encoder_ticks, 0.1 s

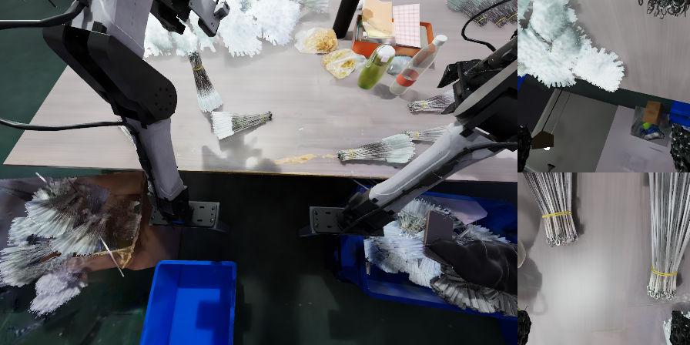R joints -40 120 112 -68 -4 50, 360 -538 140, 22 -11 -97, -97 -1 -23, 89. L joints -18 119 142 -91 -43 92, 441 235 323, 47 58 -67, -88 31 -35, 90. Camera -73 -1 560, 37 4 -93, 5 -100 -2
1589,3409,3318,1280,2008,2617,89,1846,3403,3665,1016,1557,3097,90

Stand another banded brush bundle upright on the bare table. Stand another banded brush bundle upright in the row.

1589,3431,3349,1315,2015,2581,90,1785,3359,3602,1011,1572,2975,89
